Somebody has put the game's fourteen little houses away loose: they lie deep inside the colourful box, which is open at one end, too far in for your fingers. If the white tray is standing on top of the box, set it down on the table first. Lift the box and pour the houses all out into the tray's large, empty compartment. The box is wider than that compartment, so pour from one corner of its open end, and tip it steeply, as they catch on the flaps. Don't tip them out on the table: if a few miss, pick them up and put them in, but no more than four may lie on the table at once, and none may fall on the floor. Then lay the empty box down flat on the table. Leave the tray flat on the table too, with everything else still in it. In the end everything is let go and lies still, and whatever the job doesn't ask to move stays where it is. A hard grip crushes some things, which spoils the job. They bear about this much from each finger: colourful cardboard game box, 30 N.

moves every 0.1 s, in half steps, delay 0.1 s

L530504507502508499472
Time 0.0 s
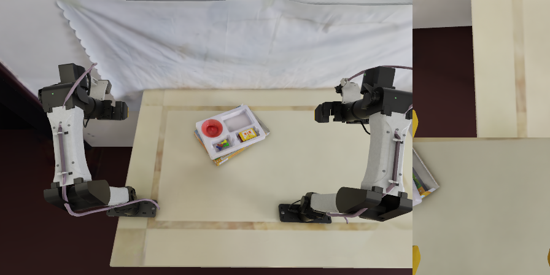C561 R606661362500589545600501498094 L410661367503590544600498497094

L558506513504518498472
L582510519505524497485
L556504514505514497500
L557500511505514497500
L566498516505516497500
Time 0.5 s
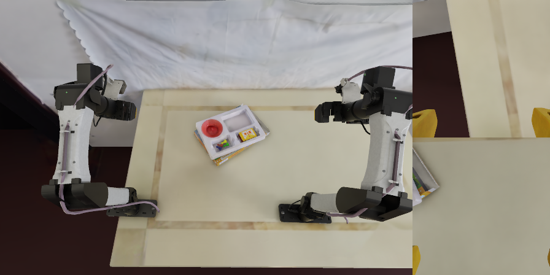C561 R606661362500589545600501498094 L421663369509589544599498484066

L583500518507522496500
L556502514503512496500
L556504514503512496500
L568502519503516496500
L585500522504522495500
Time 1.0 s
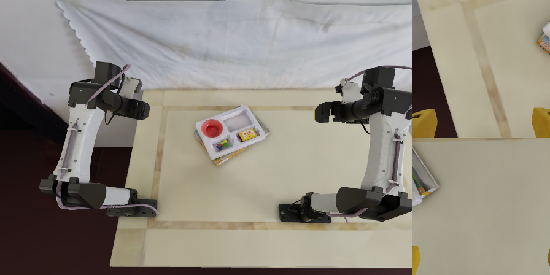C561 R606661362500589545600501498094 L434663372517588545595497470066

L558498517503514496500
L559492519507514496500
L569484521511518495500
L589482524511522495500
L562480520509514495500
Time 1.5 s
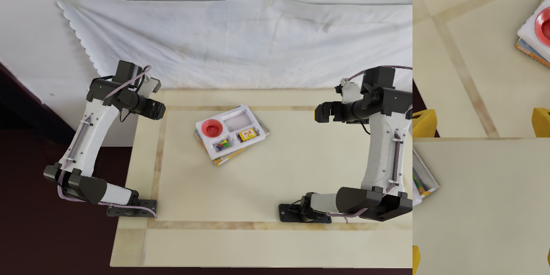C561 R606661362500589545600501498094 L449666375524588542590497457066

L565478521511516495500
L572476522512518492500
L590476526512524492500
L565482518508518494500
L568482519510520493500
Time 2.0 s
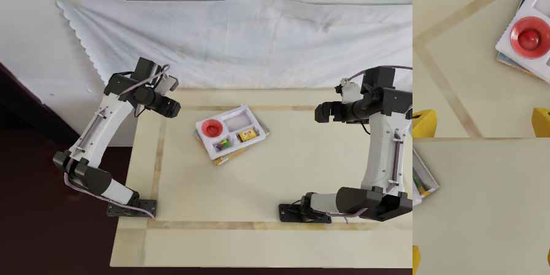C561 R606661362500589545600501498094 L462666378530586541584497445066

L577480519512522492500
L597480522512528492500
L573482515508522494500
L573486515509524491500
L579484518511526490500
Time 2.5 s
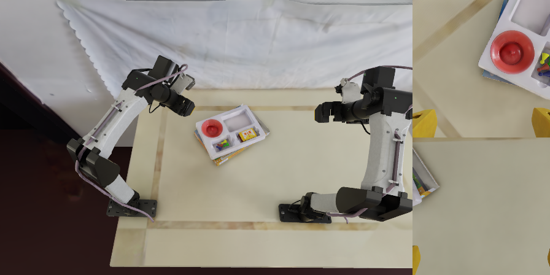C561 R606661362500589545600501498094 L475668382535585538576497436066

L598484520511530490500
L573488512507524492500
L573492512507524492500
L579490514509526491500
L597494518511530490500
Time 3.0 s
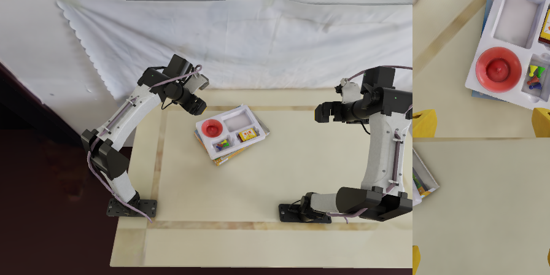C561 R606661362500589545600501498094 L488670385542584535567498426066

L574494509507524492500
L573500510507524492500
L579498514511526490500
L589500515511528490500
L573502506507524492500
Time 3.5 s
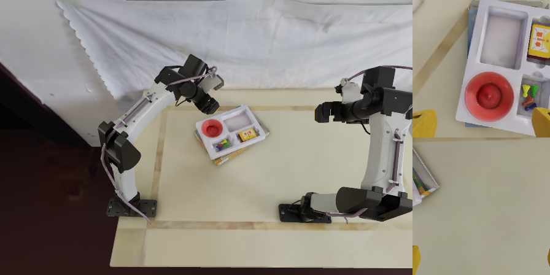C561 R606661362500589545600501498094 L503674389549582531555499416066

L561500505507522492500
L556494505507520492500
L556492508509518491500
L552494505507516492500
L546494501505516493500
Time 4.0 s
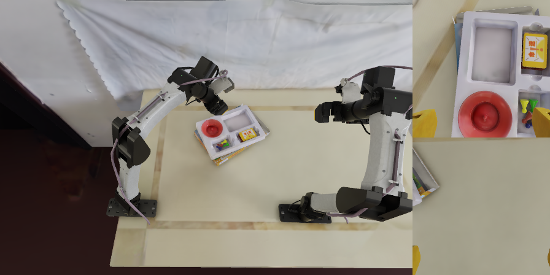C561 R606661362500589545600501498094 L510678391551581528548500412066

L541490501504514491500
L538488501504512491500
L538488501504512491500
L538488501505512493500
L538488501505512493500
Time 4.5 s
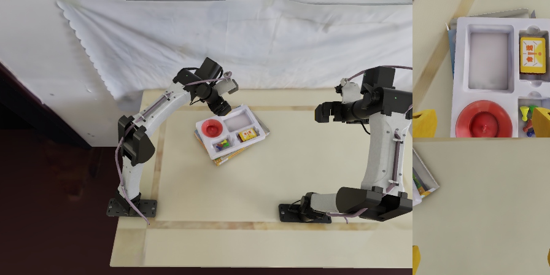C561 R606661362500589545600501498094 L515681392553581525543500410066

L531486500505510493500
L526484498504508491500
L521482498504506491500
L521484496503506492500
L517486494502506495500
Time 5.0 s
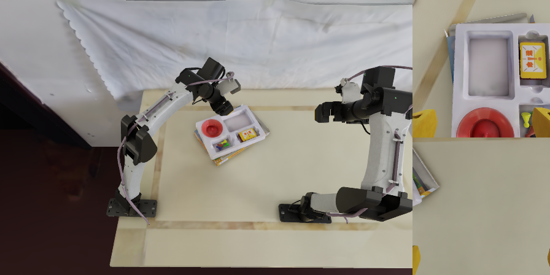C561 R606661362500589545600501498094 L517681392554580526542501409066

L517486494502506495500
L516486496502506495500
L513488498503504496500
L506496499
hold
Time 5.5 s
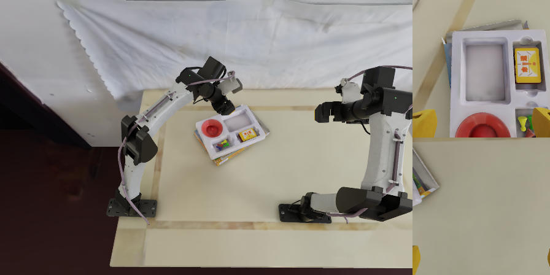C561 R606661362500589545600501498094 L518679391557579525539501408066

hold
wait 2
L508524521
L517546538
L522566552
L517574554
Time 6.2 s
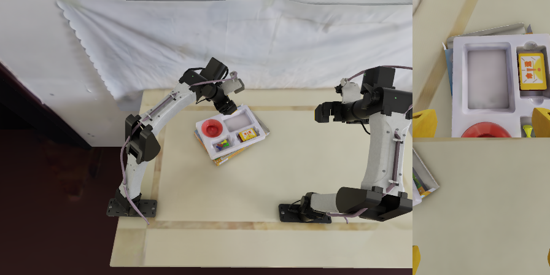C561 R606661362500589545600501498094 L522683394557578525539501408066

L514566554
L510558555
L499532543
L496538540
L499546541501494497500
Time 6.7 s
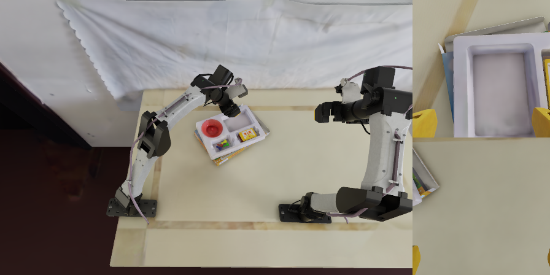C561 R606661362500589545600501498094 L527698402556579523537501407066

L500560545
L495582539
L490594532496494502500
L484574522495496503500
R490514507502484499492 L478576509492496506500
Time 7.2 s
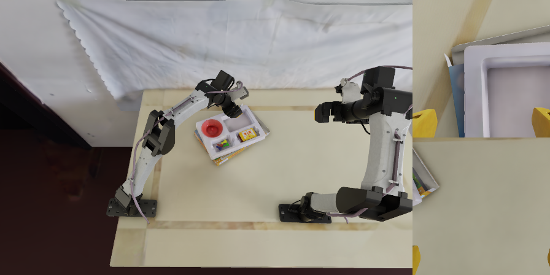C561 R606661362500589545600501498094 L531710409559576526538503408066

R480526514503468496492 L477576507494496505500
R470534520504454495484 L476572506494496505500
R462532522505446497484 L475570504492496506500
R455530523506440499484 L475552504492496506500
R454530524508438498484 L475538504494496505500
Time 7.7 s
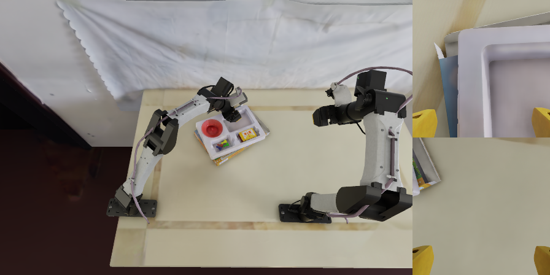C561 R604667365495590544598497517071 L531718409559576526538503408066

R453532526508438498484 L475528504494496505492
R452534525506438499488 L475524504494496505492
R452534525504438500494 L473506491496498505484
R453534526506438499500 L471488479496500505484
R453534526507438501500 L472464458496504502484
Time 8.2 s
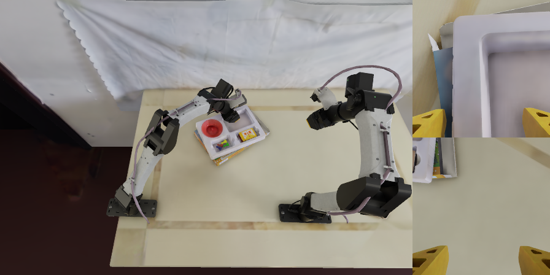C561 R598675369482589541586494551051 L530723408557578524538501407049

R452532525507438501500 L479420446501508497484
R462520517505454502500 L484416456504506495484
R465518516508458503500 L490424445506510495484
R465518516508460503500 L490442424506514495484
R465522516506460504500 L493456412504516495487
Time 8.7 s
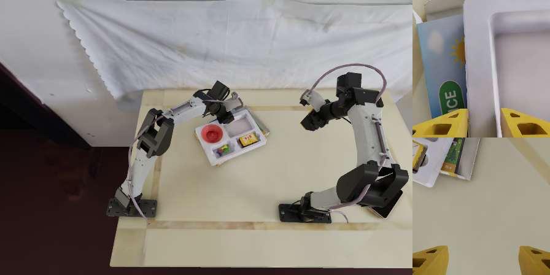C561 R593681373472589536567491574051 L525719400556580521536500407021

R463526516504458503500 L494456404504518495488
R464524518504458503500 L494456404504518494492
R464522518506458504500 L490454411504516494492
R465518520508458503500 L492454410504516494492
R464516521509458504500 L491456408503516492490
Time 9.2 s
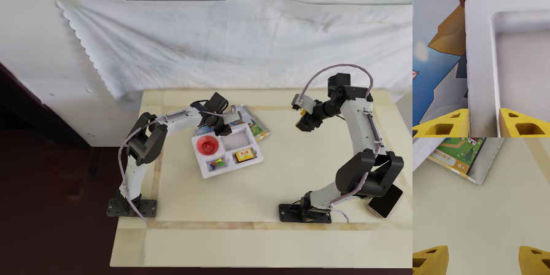C561 R588688375466590527546491589051 L522719381557581514525500403020

R464516521509458504500 L493456412503516492490
R465516524511458503500 L492456410503516492490
R464514527511458503500 L491458408504516491490
R466510526511460503500 L493458412504516491490
R466508531513460503500 L492460410502516490490
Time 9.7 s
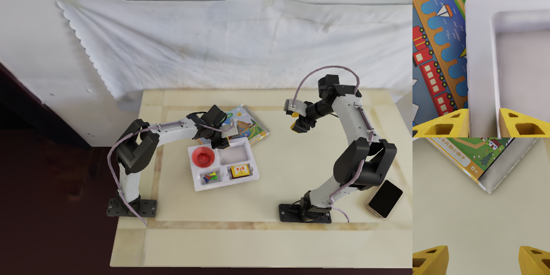C561 R584694377461591518525492596051 L520719365558581509515500401020

R467506532515458503500 L490462411502514490490
R466504531513460504500 L488466412502514490490
R466508531513458504500 L490476411502514490490
R464510532513458504500 L489486413501514493490
R465510529512460505500 L488494419499512494490
